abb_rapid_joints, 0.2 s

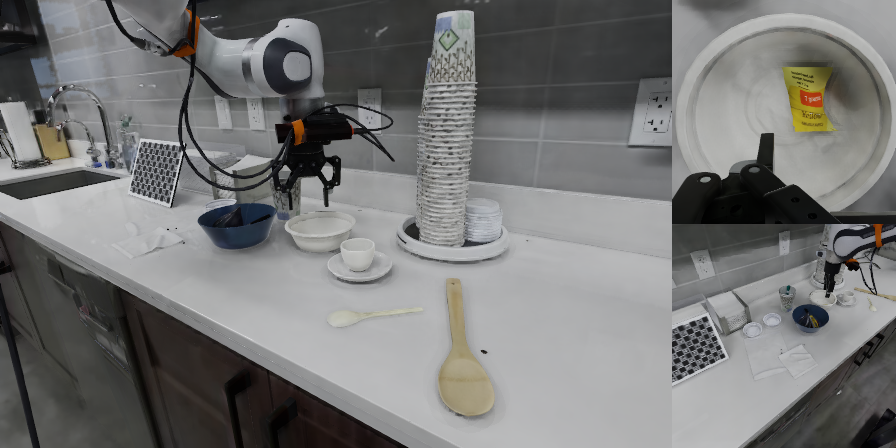R joints -19 33 19 -87 -12 118 -44, 697 -35 97, -1 1 -100, -74 67 2, 72. Camera 114 -554 339, 74 57 -35, 59 -80 -5
MoveAbsJ [-18.5,33.4,19.4,-86.8,-11.7,118.3,-43.5], vmax, fine, tool0;
g_MoveTo 71.8;

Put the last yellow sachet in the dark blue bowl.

MoveAbsJ [-18.9,36.8,19.6,-81.9,-13.4,117.0,-50.6], vmax, fine, tool0;
g_MoveTo 73.8;
